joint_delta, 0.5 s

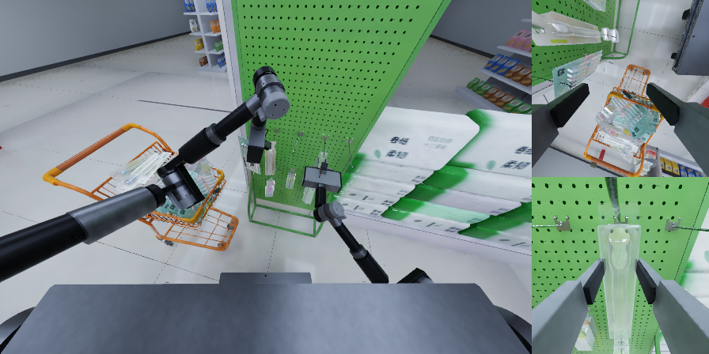R joints 112 -79 -124 -103 -51 58 60, 665 -271 860, 97 -25 0, -25 -97 1, 31. L joints -150 -110 149 -85 -30 130 20, 574 47 971, 27 16 -95, -96 6 -26, 64. Torso joints 416. Base. Camera 145 0 1358, 64 0 -77, 0 -100 0

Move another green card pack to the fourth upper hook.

R500500500500504500499501 L500500500500500500500501
